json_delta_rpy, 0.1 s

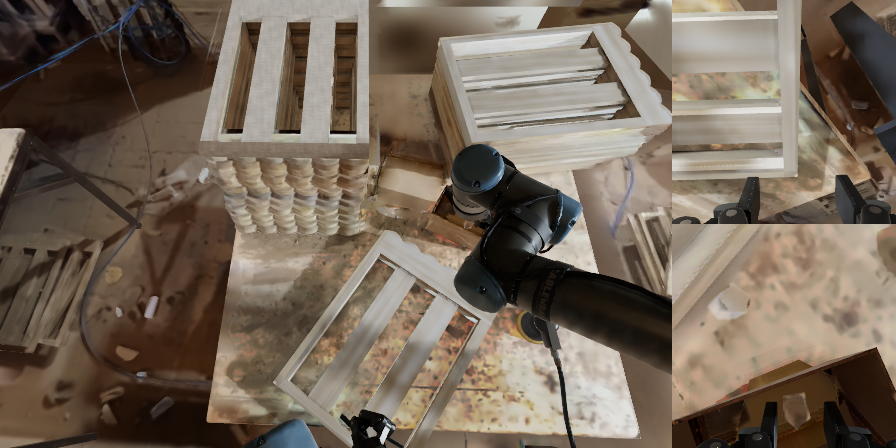R 568 -82 56, 18 -31 -93, -74 -66 8, 34. L 126 217 159, 28 41 -87, -82 57 0, 53. Camera 193 206 832, 41 3 -91, 3 -100 -2

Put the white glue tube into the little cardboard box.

{"right": {"position": {"x": -2.0, "y": 2.5, "z": 8.5}, "grip": 0.38}}
